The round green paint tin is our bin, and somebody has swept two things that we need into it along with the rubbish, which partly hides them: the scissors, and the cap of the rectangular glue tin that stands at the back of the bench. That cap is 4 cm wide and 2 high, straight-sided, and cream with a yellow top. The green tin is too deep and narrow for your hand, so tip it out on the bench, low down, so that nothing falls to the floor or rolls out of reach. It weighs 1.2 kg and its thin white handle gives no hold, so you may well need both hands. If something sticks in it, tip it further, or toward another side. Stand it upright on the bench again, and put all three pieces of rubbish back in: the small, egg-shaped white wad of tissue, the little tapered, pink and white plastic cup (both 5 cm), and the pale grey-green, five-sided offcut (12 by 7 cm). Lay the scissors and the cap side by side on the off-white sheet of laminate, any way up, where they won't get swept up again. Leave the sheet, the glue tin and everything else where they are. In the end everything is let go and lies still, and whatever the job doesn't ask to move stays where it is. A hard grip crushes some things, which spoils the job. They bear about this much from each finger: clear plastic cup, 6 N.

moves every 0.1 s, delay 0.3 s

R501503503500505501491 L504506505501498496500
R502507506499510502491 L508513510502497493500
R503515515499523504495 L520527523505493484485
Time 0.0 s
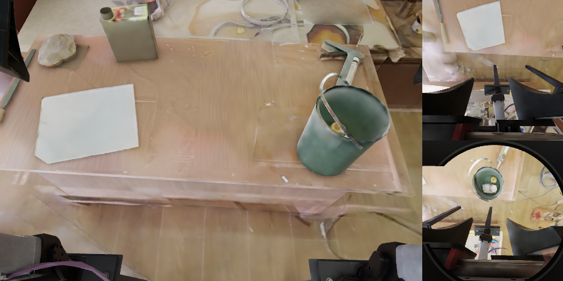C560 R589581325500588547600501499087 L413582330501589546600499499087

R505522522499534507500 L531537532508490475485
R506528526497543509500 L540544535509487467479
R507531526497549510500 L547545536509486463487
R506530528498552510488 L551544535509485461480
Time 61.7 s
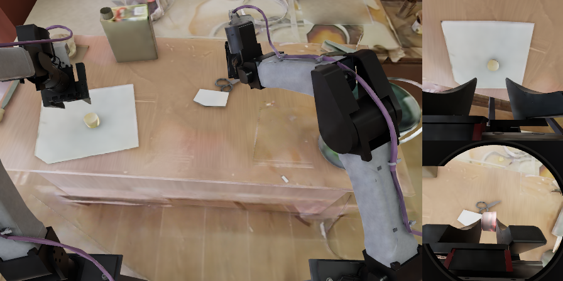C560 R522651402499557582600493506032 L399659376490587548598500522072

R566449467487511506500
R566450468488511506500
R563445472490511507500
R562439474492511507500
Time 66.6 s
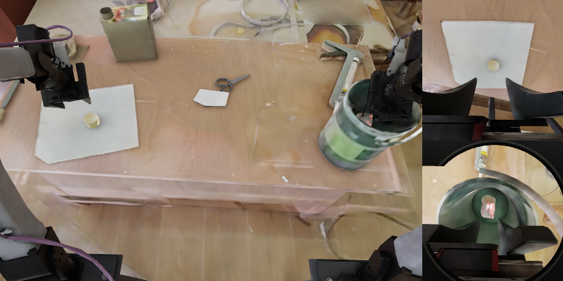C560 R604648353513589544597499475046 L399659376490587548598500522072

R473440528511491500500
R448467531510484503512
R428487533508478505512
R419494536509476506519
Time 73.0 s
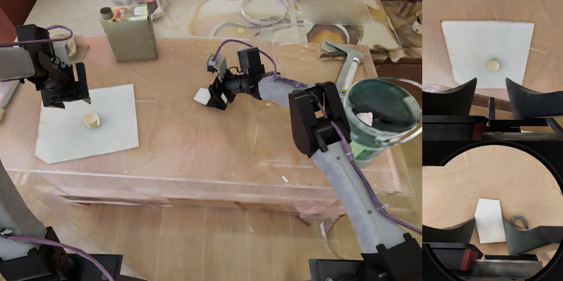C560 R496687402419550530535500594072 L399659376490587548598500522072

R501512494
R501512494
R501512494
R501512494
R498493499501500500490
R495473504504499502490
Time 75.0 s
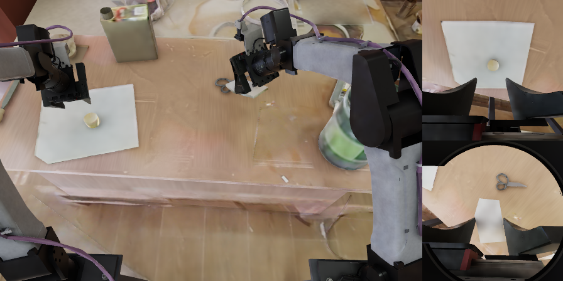C560 R524653385457578546582512556072 L399659376490587548598500522072

R561412499502540496490
R560408499504540496490
R563412498506537496490
R565420495507534497490
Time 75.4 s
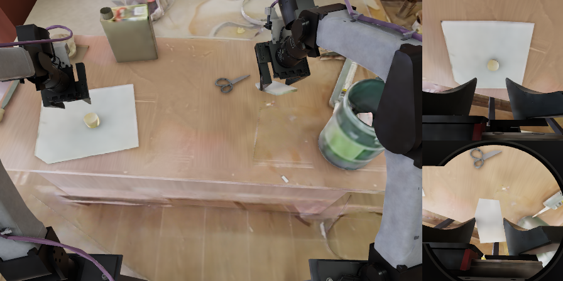C560 R543642376484591539597507522072 L399659376490587548598500522072

R571434489509526498490
R575444484510520499490
R579453476510512500490
R581464469508507500490
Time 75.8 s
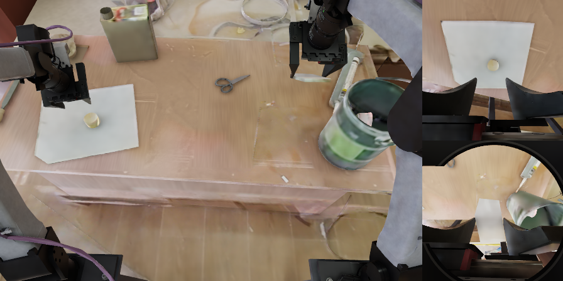C560 R561627371505595532599498490072 L399659376490587548598500522072

R577474468507502500490
R571479469507499501490
R548494477507497501490
R527508485507496501490
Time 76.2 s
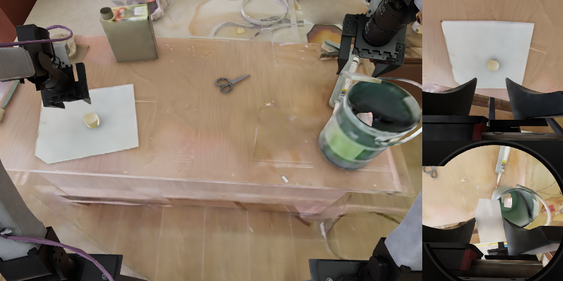C560 R586620363513594533596496474072 L399659376490587548598500522072

R508521490506495501490
R500528492505496502490
R500524494506498502490
R502518496506500501490
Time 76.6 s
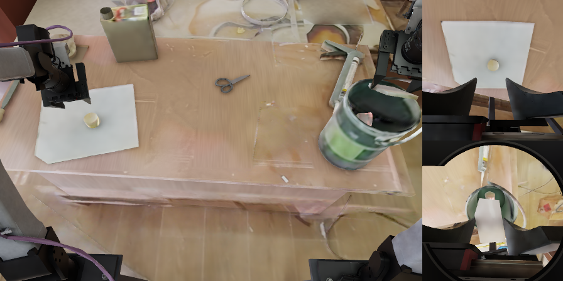C560 R603627357514593534596496473072 L399659376490587548598500522072

R503508497506500501490
R503501497506501501490
R503493499505501501490
R503488499505501501490
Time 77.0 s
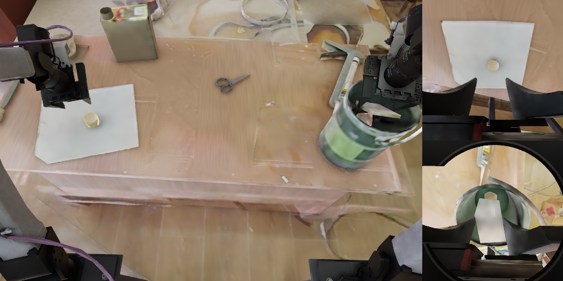C560 R602641355512593534597496476072 L399659376490587548598500522072

R504486501505501501514
R504486500505501501510
R504486500505501501508
R503486500505501501500
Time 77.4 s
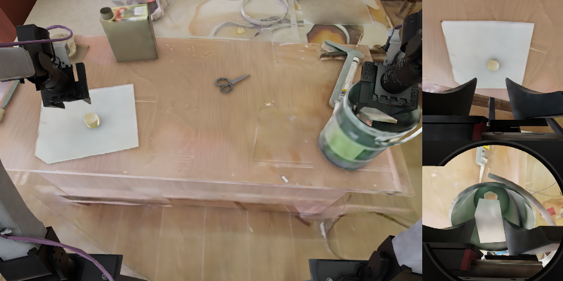C560 R602644355512593534597496476073 L399659376490587548598500522072

R503486500505501501500
R503487501505501501500
R502489502504500500500
R500495501
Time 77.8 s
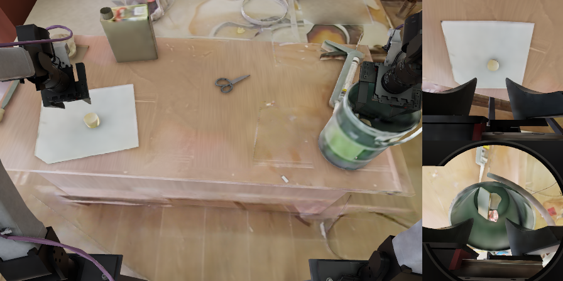C560 R602644354512593535597497476082 L399659376490587548598500522072

hold
hold
hold
hold
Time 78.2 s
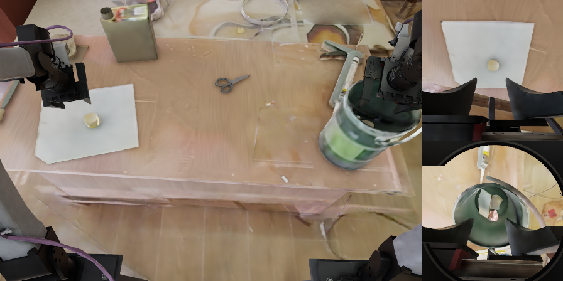C560 R603640355512592538597498475082 L399659376490587548598500522072

R499492500
R500483500
R496464504501499500500
R493444515505498500500
R475446536512495500500
R458460548515491501500
R441484551514488502500
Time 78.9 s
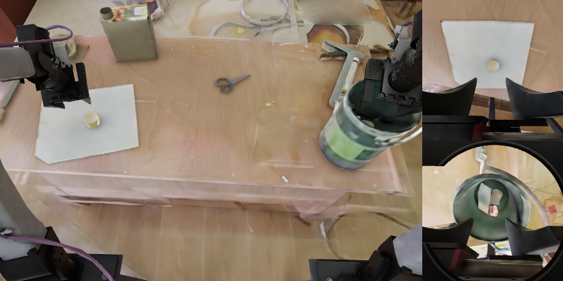C560 R602637352510594533597498475082 L399659376490587548598500522072

R436499553513488504500
R438518551511488504500
R439530548510488505500
R440537545510488505500
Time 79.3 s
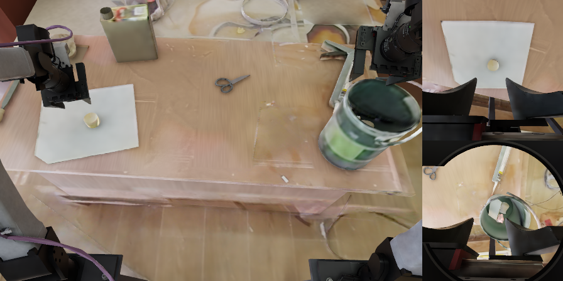C560 R590625366507586550599500487082 L399659376490587548598500522072

R441545540509487504500
R441554535506486504500
R441560532505485503500
R441560533506484502500
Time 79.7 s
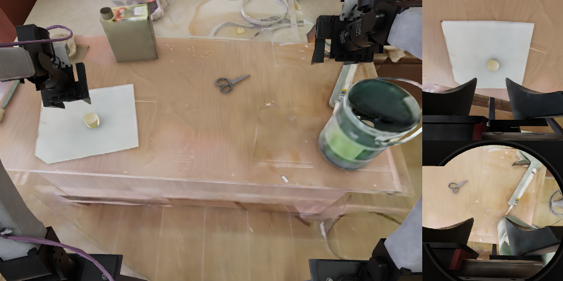C560 R572629386496574567600504502082 L399659376490587548598500522072

R440557534507484502500
R439553536508484502500
R438545541511483502500
R438541543513483502500
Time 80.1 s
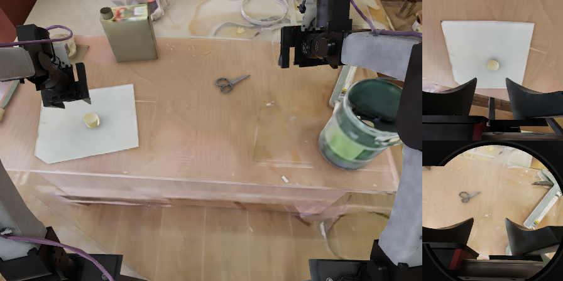C560 R555644400483564575598506518082 L399659376490587548598500522072

R438541543513483502500
R442541538511484501500
R446540532510485501500
R458530523508488501500
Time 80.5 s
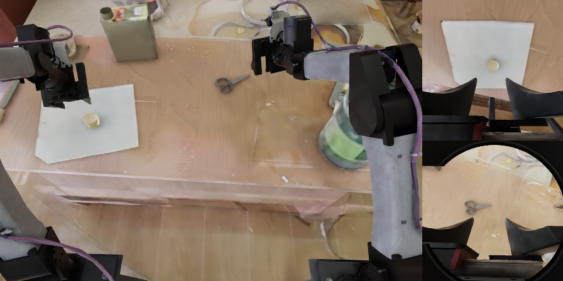C560 R537658415469553579594504534082 L399659376490587548598500522072

R468521515506491501500
R479511508503494501500
R486506504502496500500
R488507500
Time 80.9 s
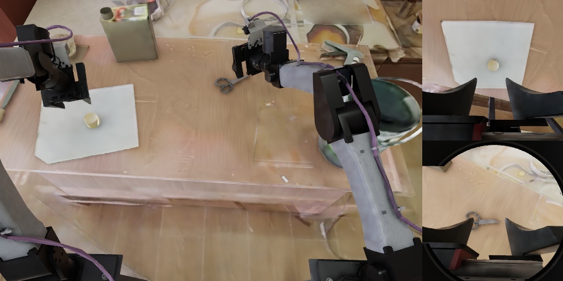C560 R524669425458544579588501547082 L399659376490587548598500522072

R490511498
R490512498
R490512498
R491512497
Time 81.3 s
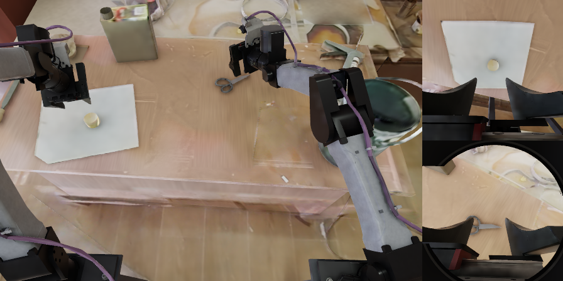C560 R522669428455541580587500549082 L399659376490587548598500522072

R494510497
R497504499
R500499501
R501497502
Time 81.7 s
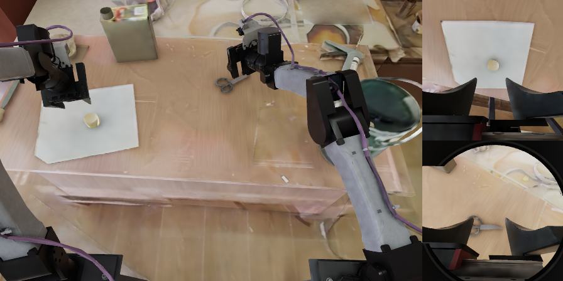C560 R520671427454542578586500550082 L399659376490587548598500522072

R502498501
R502498501
R502499501
R501499501
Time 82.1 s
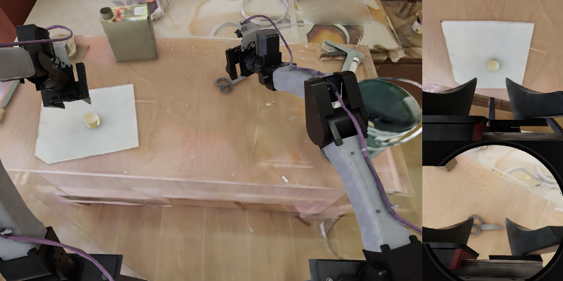C560 R519672427454542578586500551082 L399659376490587548598500522072

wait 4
R501503501500500500486
R501507501500500500486
R502519502500500500460
R503532502500500500463
R503540500499500500466
R504540499498500500485
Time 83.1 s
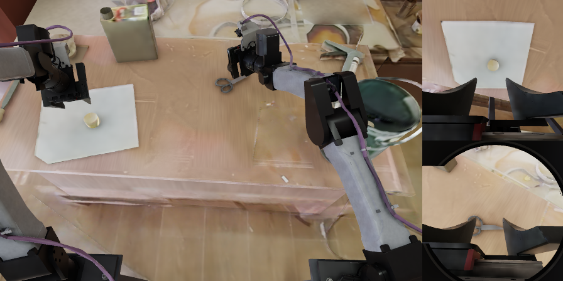C560 R519672428454541578586500551062 L399659376490587548598500522072

R504530499498500500493
R503519502
R503509503
R504510501
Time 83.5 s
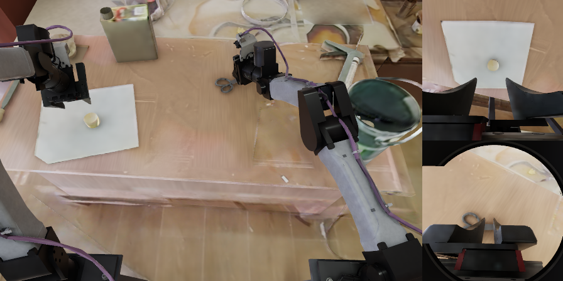C560 R519684427454542578586500551021 L399659376490587548598500522072

R504510501
R503508502
R503509500
R501508497498499499500
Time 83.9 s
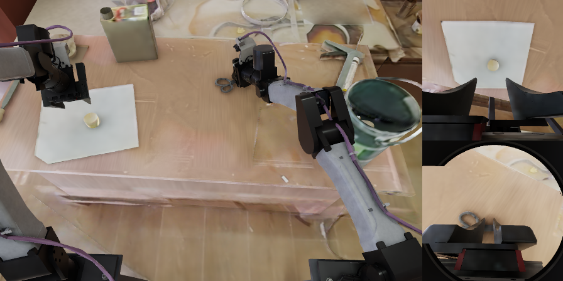C560 R519686428453541578586500551021 L399659376490587548598500522072

R497507492497498498500
R493507487496497498500
R489508481495496497500
R485508476494495496500
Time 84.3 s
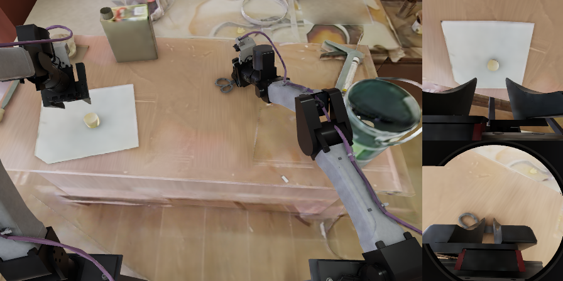C560 R518686429453541578586500551021 L399659376490587548598500522072

R480508472493493495500
R476507470493492495500
R475507469492492495500
R475507469492492496500
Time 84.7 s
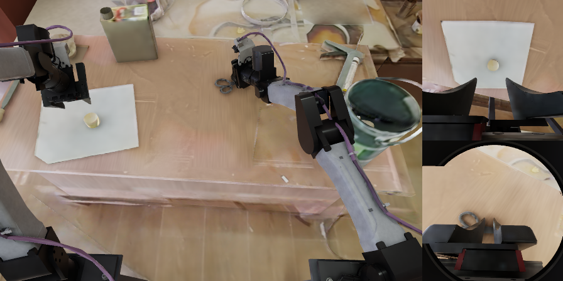C560 R517686426453543577585499553021 L399659376490587548598500522072

R476506469492493496500
R476506468492492496500
R476506467492492496500
R475506467492492496500
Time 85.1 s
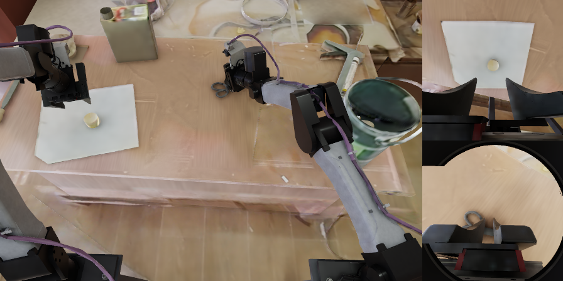C560 R511686421450548572581498558021 L399659376490587548598500522072

R477506468493492496500
R478506469493493496500
R483506473494494497500
R487505477494495498500
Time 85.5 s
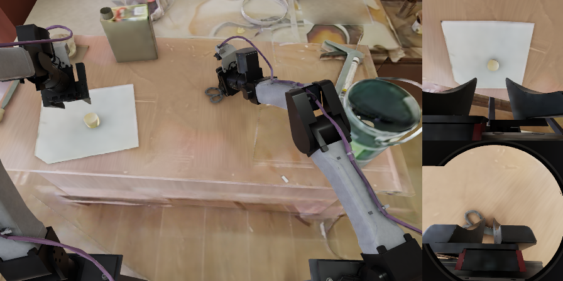C560 R505687415448553567578498562021 L399659376490587548598500522072

R492500482495496498500
R495495485495497498500
R497481488495497499500
R498467492497498499500
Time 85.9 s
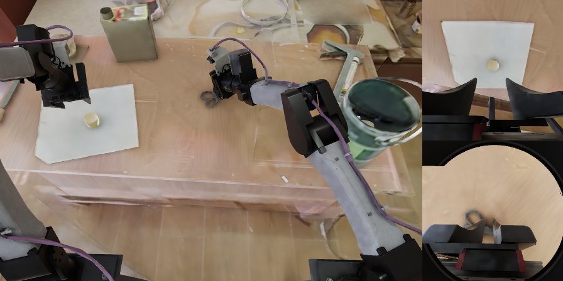C560 R501687411446555564576498566020 L399659376490587548598500522072

R499455497
R499446502
R498448504503498502500
R498455504503499502500
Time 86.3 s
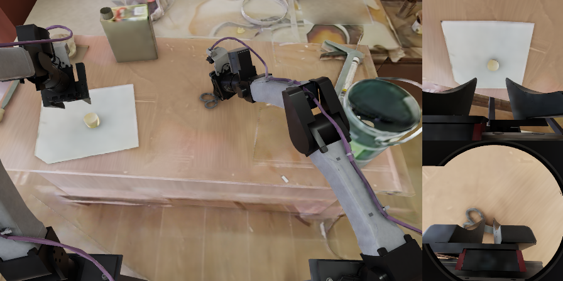C560 R501686408447560560575500566020 L399659376490587548598500522072

R499468502
R499476501
R498477501
R498476502
